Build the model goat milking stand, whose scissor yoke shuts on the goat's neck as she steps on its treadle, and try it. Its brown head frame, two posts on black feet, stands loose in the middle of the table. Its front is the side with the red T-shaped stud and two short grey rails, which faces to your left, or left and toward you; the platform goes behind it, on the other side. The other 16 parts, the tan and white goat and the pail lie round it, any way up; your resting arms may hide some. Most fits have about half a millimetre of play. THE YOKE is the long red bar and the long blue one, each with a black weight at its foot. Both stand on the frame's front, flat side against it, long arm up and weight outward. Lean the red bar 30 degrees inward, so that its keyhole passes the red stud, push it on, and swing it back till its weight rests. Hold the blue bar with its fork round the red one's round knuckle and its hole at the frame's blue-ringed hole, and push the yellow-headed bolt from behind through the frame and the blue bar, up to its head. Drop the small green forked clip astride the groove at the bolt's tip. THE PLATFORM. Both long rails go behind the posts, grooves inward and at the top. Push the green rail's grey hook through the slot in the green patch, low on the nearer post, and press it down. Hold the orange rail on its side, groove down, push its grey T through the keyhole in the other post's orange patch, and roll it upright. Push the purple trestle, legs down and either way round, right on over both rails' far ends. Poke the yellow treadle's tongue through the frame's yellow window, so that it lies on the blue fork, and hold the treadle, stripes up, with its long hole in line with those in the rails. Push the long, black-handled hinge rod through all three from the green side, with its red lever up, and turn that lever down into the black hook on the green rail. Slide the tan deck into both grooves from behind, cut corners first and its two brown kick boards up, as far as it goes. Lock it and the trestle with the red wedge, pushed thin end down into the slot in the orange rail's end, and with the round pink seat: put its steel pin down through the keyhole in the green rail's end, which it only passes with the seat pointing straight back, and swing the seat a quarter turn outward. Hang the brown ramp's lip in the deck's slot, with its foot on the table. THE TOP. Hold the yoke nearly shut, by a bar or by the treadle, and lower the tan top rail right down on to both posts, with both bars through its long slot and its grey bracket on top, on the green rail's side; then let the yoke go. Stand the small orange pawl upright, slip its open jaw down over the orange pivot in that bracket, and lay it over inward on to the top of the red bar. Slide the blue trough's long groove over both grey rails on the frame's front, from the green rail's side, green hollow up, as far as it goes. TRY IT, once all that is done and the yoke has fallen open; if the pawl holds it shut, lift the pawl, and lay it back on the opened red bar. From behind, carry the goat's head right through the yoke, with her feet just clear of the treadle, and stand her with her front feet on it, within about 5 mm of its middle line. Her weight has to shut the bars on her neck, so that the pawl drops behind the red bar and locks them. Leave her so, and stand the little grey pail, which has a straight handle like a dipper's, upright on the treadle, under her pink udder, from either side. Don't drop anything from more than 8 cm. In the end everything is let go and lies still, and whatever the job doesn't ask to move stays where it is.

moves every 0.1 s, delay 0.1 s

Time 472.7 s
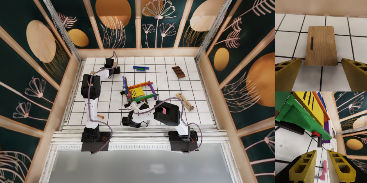C560 R513723347534536587549414516022 L438733441495572570600500507092

R499504498497505508500
R499503499498503506500
R499501499499502504500
hold
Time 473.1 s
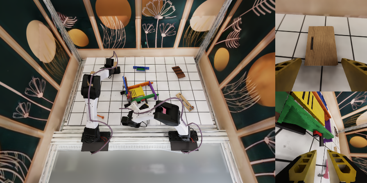C560 R513724346535539585555418515022 L438733441495572570600500507092

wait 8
L499499506502500500500
L499498512504500499500
L499501513504500499500
L500503514503500500500
L499505516503500500500
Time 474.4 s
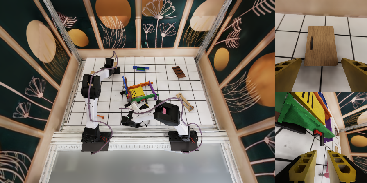C560 R513725346535540585556419515022 L438733441496572570600500507092

L499504517503500500500
L498504516503500500500
L498503515503500500500
L497504515503500500500
